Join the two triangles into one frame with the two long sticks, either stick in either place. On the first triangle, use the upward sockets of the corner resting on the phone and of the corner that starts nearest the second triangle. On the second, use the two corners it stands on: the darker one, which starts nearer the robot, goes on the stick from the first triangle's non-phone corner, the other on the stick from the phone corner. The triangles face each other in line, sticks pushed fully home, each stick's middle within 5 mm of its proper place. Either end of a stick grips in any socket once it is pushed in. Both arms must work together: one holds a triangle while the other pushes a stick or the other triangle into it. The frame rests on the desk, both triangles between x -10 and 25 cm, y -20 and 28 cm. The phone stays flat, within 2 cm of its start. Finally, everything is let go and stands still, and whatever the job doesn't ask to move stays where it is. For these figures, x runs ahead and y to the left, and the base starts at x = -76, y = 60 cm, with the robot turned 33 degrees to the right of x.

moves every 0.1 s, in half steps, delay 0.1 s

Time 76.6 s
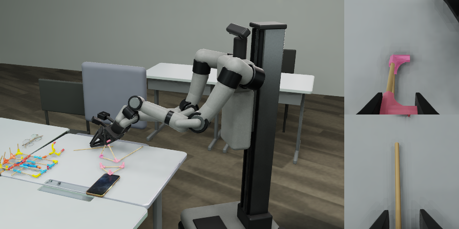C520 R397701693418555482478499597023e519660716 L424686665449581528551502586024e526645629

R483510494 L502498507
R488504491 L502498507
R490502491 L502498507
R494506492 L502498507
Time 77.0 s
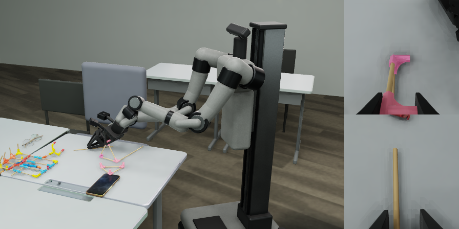C520 R394703692418555482478499598023e516657714 L424686665449581528551502586024e526645629

R495510495 L502498507
R495508495 L502498507
R499510496 L502498507
R501508496 L502498507
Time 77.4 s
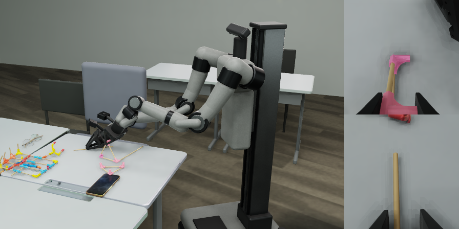C520 R393704692418554482478499598023e514656713 L424686665449581528551502586024e526645629

R503508497 L502498507
R505508497 L502498507
R505508497 L502498507
R505508497 L502498507
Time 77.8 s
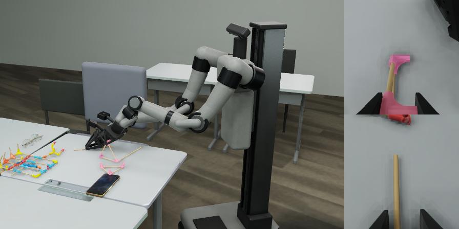C520 R392704692417553482478499598023e514655713 L424686665449581528551502586024e526645629

R505508497 L502498507
R505508497 L502498507
R504506499 L502498507
R504506499 L502498507
R504504499500498498478 L502498507
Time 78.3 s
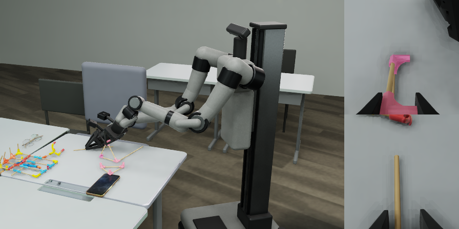C520 R392704692417553482478499597023e514655713 L424686665449581528551502586024e526645629

R504504499500498498478 L502498507
R501504502500500498490 L502498507
R503504503 L502498507
R503504505 L503498505
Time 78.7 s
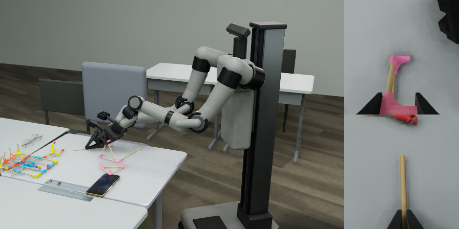C520 R392704691418553480476500597003e514655713 L424686665449581528551502586024e526645629

R501502502 L502498507
R501502502 L502498507
R501502502 L502498507
R501494502 L503498505
R501486502 L503498505
R508474500500496500498 L502498507
R513464497500492502498 L502498507
R531468493497482503498 L503498505
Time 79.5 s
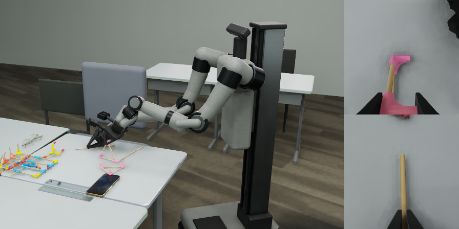C520 R394703693419556481476499597003e516657715 L424686665449581528551502586024e526645629

R546474491497472505498 L503498505
R557486496499466504498 L503498505
R560494500500464502498 L503498505
R557490496500464502498 L503498505
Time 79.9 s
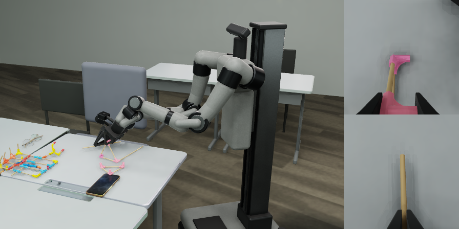C520 R404701693424555465458499591003e525663726 L424686665449581528551502586024e526645629

R553484493499464504498 L503498505
R552484488497464503498 L502498507
R550486488497464503498 L503498505
R547484485497464503498 L503498505
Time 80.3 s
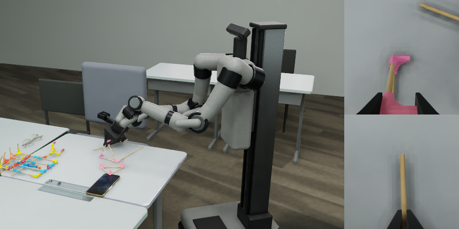C520 R416702693435556449438500578003e531664738 L424686665449581528551502586024e526645629

R541482483499466504498 L503498505
R527482484499476504498 L503498505
R521482483497480503498 L503498505
R522480479495480505498 L503498505
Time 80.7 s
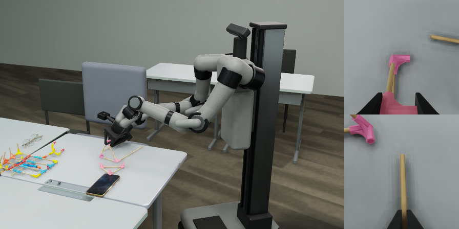C520 R424702692446557438425500566003e534662746 L424686665449581528551502586024e526645629

R519480480497480505498 L503498505
R515482483497484503498 L503498505
R508482483497488503498 L503498505
R503482478495488505498 L503498505
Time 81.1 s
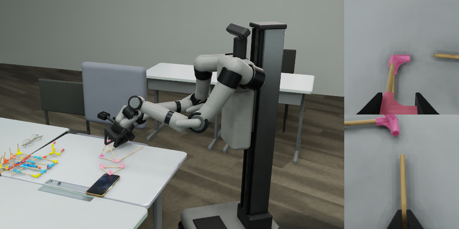C520 R428702691452557433418500558003e535661749 L424686665449581528551502586024e526645629

R500486473495486503498 L503498505
R493488478497490503498 L503498505
R485484484499494506498 L501498504
R485478484497496505498 L503498505
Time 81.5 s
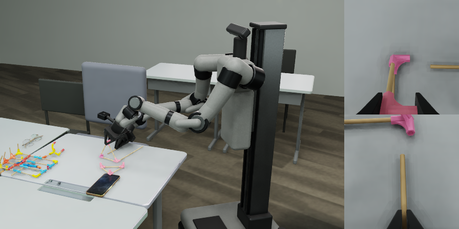C520 R429704689456556430415501553003e534660749 L424686665449581528551502586024e526645629

R491482485 L503498505
R493480486 L501498504
R493480486 L503498505
R493480486 L503498505
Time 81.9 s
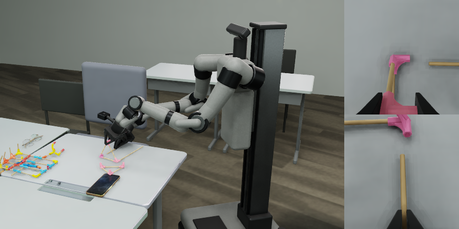C520 R428704689457556429415501553003e534660749 L424686665449581528551502586024e526645629

R493480486 L503498505
R495484488 L503498505
R498490493 L501498504
R499494496 L501498504
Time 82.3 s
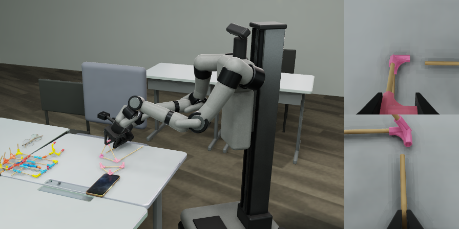C520 R427702688457555428415500552003e533660748 L424686665449581528551502586024e526645629

R500496498 L501498504
L503498505
L503498505
R497500497 L503498505
R492504492 L501498504
R492502492 L501498504
R491504494 L501498504
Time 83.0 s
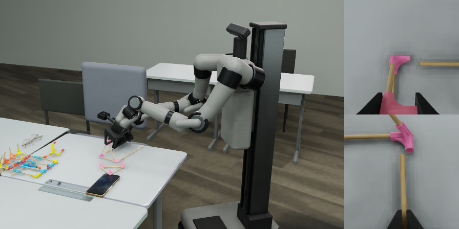C520 R427702686457554428414500551003e532660748 L424686665449581528551502586024e526645629

R491504496 L501498504
R493504496 L501498504
R496500499 L503498505
L503498505
